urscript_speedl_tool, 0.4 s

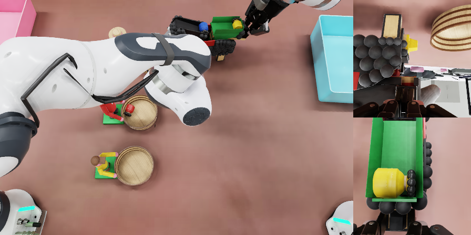R 224 771 626, -48 88 -7, -14 0 99, 31. L -2 745 546, -11 43 90, -99 0 -12, 6. Camera 896, -2 93 36, 100 2 0

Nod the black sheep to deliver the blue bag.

speedl(in_tool([0.000, 0.000, 0.000, 0.00, 0.00, 0.00]), a=5) # right
rq_move(255) # right
speedl(in_tool([0.004, 0.010, 0.003, 0.09, 0.00, -0.20]), a=5) # left
rq_move(255) # left
